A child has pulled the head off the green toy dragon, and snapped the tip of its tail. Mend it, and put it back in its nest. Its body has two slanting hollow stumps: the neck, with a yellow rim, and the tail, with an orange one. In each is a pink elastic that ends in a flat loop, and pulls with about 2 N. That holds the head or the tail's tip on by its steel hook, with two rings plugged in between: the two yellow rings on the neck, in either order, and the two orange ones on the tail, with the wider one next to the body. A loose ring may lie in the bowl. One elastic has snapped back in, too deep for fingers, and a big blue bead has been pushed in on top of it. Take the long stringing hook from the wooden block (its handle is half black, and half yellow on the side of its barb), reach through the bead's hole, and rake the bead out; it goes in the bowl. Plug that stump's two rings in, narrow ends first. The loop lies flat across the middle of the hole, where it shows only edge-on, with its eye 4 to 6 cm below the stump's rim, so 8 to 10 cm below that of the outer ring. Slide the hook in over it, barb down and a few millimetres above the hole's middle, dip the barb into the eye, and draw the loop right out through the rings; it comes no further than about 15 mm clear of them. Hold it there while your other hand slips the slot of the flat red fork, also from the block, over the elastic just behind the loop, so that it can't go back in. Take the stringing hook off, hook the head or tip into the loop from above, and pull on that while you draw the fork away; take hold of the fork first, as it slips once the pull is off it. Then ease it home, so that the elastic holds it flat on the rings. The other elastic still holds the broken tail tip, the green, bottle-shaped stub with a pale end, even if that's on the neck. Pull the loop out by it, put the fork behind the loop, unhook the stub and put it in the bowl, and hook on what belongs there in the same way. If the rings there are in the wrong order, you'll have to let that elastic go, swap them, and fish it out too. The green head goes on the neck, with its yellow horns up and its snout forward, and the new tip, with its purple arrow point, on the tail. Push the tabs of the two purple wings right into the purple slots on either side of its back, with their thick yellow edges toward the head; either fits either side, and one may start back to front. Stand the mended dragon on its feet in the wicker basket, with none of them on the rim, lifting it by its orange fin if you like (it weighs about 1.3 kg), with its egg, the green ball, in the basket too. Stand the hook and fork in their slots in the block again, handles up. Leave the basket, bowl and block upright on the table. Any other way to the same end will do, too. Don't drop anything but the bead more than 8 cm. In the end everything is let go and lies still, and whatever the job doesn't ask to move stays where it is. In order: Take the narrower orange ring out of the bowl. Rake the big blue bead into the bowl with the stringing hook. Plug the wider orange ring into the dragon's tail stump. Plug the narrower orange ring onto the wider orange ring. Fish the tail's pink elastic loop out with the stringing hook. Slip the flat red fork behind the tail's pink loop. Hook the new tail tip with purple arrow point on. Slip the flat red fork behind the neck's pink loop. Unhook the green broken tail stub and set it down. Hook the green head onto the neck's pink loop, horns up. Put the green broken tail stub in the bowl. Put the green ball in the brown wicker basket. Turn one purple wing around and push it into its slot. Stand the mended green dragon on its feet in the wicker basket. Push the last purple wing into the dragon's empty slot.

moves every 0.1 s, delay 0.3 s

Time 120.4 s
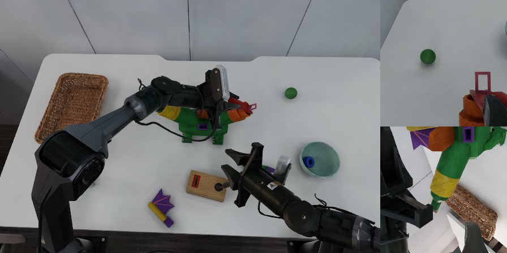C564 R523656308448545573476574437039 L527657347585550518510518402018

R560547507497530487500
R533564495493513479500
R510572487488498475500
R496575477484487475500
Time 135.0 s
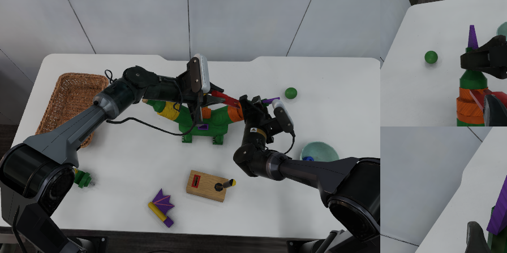C564 R545663351524536590557570457036 L515643343585550518510518402018

R499502499
R499502499
hold
hold
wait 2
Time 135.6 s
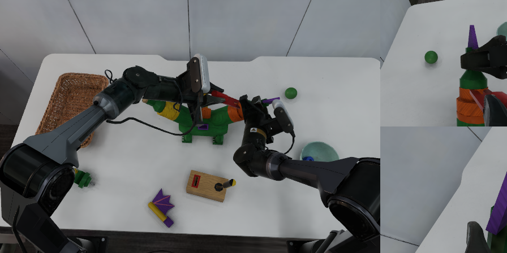C564 R545663351524537590556570456036 L515643343585550518510518402018

R497495487 L493507472498506512490
R493490473499499499500 L486513445496511523490
R493461478507492500500 L480526428493514532490
R497433490516486501500 L476536425492514535490
R500415496524480500500 L472547429492513538490
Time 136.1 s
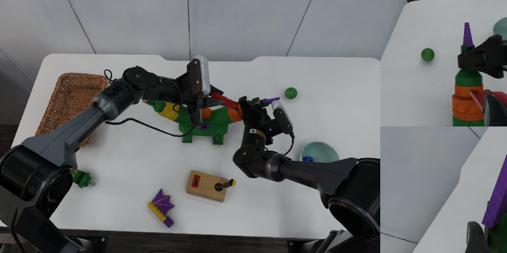C564 R543664347523538589556570456036 L514644336580558513503517402018

R498409496527476498500 L469551433493512540490
R496411487527473493500 L473548450496509533490
R494413478527472490500 L478543466498506526490
R493428469523472481500 L488533485500502514490
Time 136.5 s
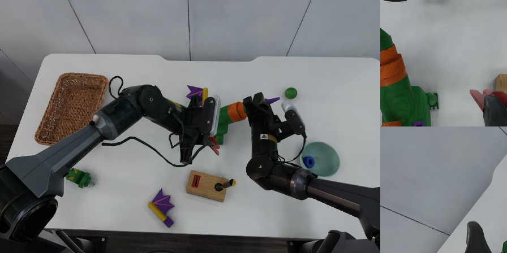C564 R542644344508523597560577477036 L507654313555583496483507402018

R492443465519473473500 L495526496500500506490
R499479474505478466500 L499524502
R506509484492484462500 L501524504
R518539496477492467500 L502518504
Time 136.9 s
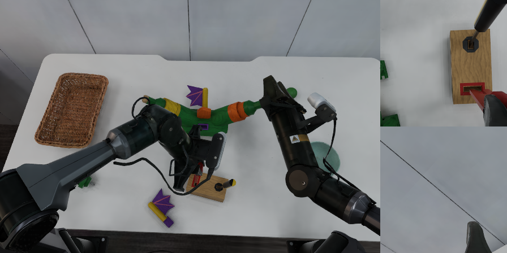C564 R542619337478497597569570518036 L500665300531595490474498403018

R527552503469497473500 L503512504
R532557502463501484500 L503507503
R532558500460503491500 L503505503
R521538499473502496500 L503505503
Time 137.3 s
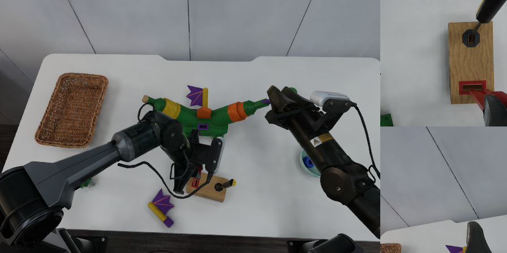C564 R546625333464526590587544522036 L500671300529595490475497403018

R510517498487501499500 L502505502
R503501500 L502504502
R501495502 L501503501
R501495503
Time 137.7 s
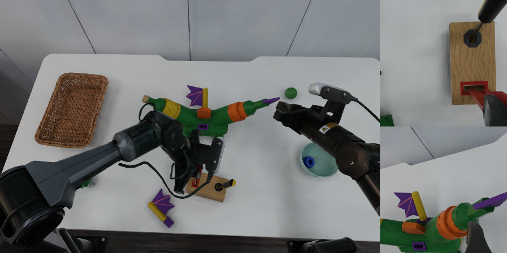C564 R554640333469557576591542505036 L500671301529595490475497403018

R501495503
R500496502
R500497502
R500499501
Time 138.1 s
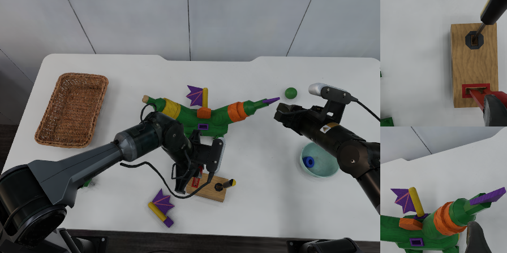C564 R554640333469558576591541505036 L501672301530595490475498403018

hold
hold
hold
L500502501
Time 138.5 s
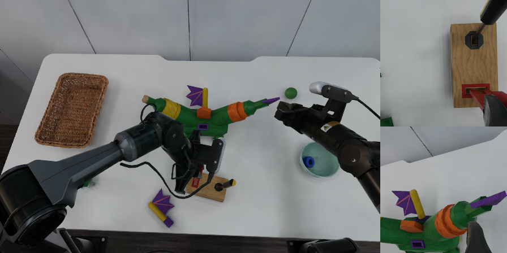C564 R554639334469557576591542505036 L501672301530595490475498403018

L499504501
L499506502
L499506502
L500504501
L500502500
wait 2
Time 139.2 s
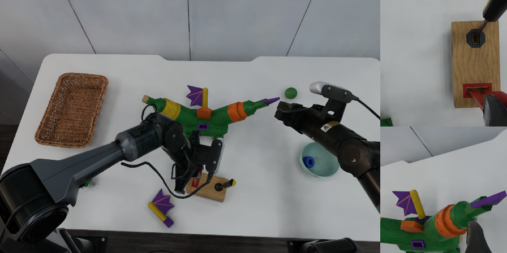C564 R554639334469557576591542505036 L500674301529595490475497403018

L500503500
L500506500
L500507500
L500508500
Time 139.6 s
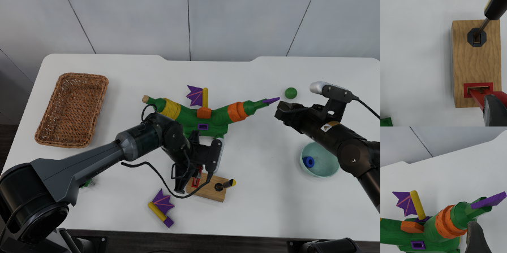C564 R554639334469557576591542505036 L500674302530595490475498403018

L500508501
L500508501
L501508500
L501508500
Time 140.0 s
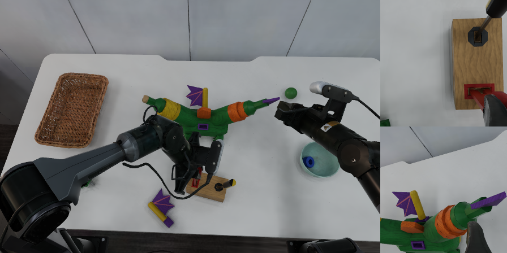C564 R554639334469557576591542505036 L500677301530595490475497403018

L500508500
L500508500
L500508500
L500508500
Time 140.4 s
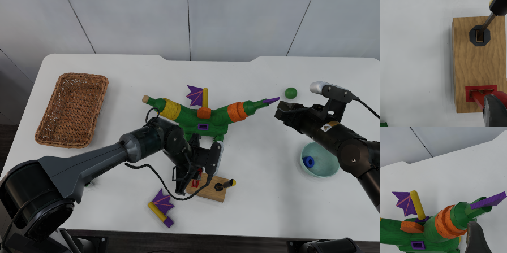C564 R554639334469557576591542505036 L500679301530595490475497403018

L500508500
L500508501
L500508500
L500508500501500501490
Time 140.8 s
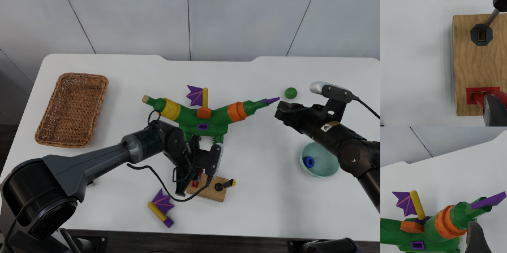C564 R554639334469557576591542505036 L500682301530595490475498403018

L500508500
L500508500
L500506500
L500503499
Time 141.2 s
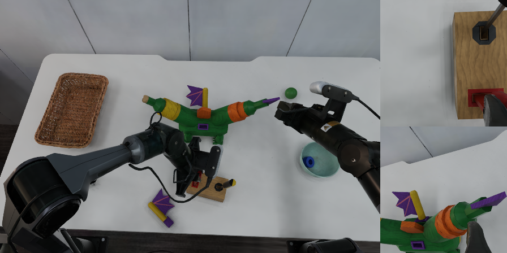C564 R554639334469557576591542505036 L500685302529595490475498403018

hold
hold
L500501499500501500522
L500501499500501500522
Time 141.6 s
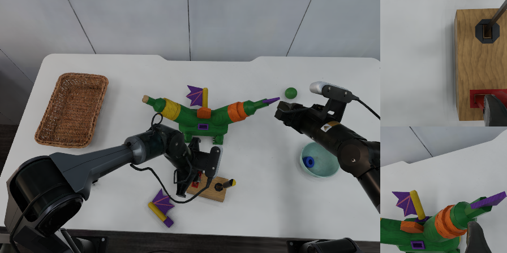C564 R554639334469557576591542505036 L500686302529595491476498403018

L500501499500501500516
hold
hold
hold
R479508490497487493500 L496486501
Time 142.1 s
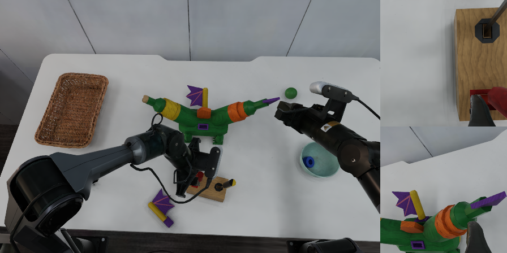C564 R554639334469557576591542505036 L500686302529595491475498403038

R457517481494475487500 L491473502
R445524472492466481500 L486462509503500500500
R445524468492463479500 L481457517506501500500
R449523467493463479500 L473462539517502503505
R452523467493463479500 L465469556526502505505
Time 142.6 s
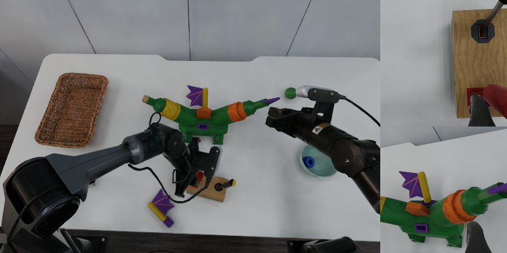C564 R546643330463563568592535518036 L499683301530595490474498403038

R455524468494463479500 L458473566531504508500
R457524468494463478500 L455474571533505509500
R459525467494463478500 L452472570533506511500
R460525467494464478500 L451470568533506513500
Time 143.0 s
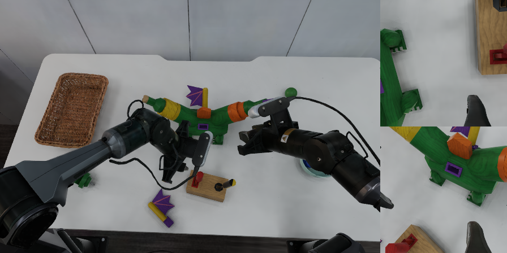C564 R528651319455577544583518553036 L490673313526596506472513405042

R461527467495464478500 L448467564532507515500
R461528467495464477500 L446465561531507516500
R468529473496470481500 L460477547522506513500
R475530479497476484500 L475491535515504509500
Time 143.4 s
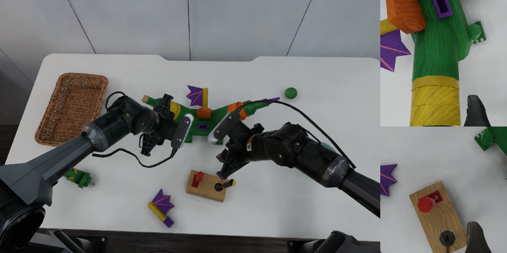C564 R514661308462590520556506582036 L475667334516592537462540416042

R485526488498486491500 L489497520508502504500
R491522496499494496500 L496499510504501502500
R496512499 L497499505
R498505500 L497498504
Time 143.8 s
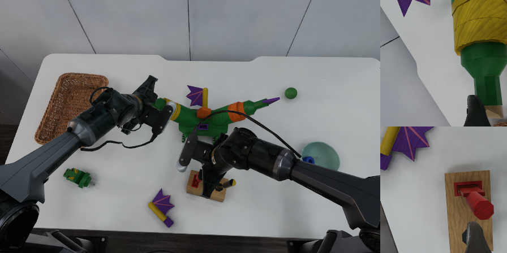C564 R503671300477597505528502596036 L464661349508583556452552430042

L497498503
L497498503
L498498503
L499498502
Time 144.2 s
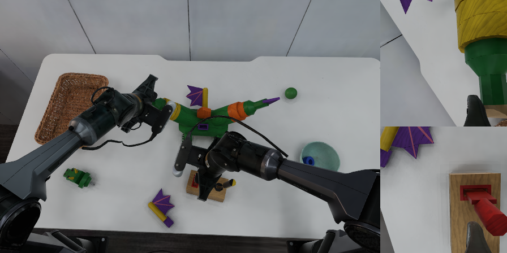C564 R501676299479598504525501597036 L463662350507582557450552431042

L499499501
hold
R497512501
R495524502
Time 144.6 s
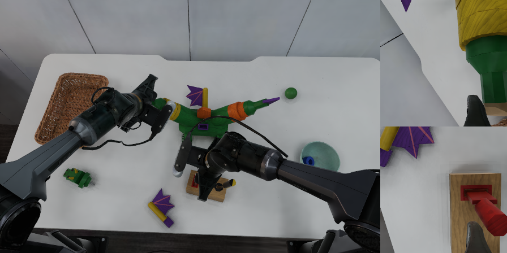C564 R501676299479598504525501597036 L463661350507582557450553431042

R494525502
R494521502
R495510502
R497504501
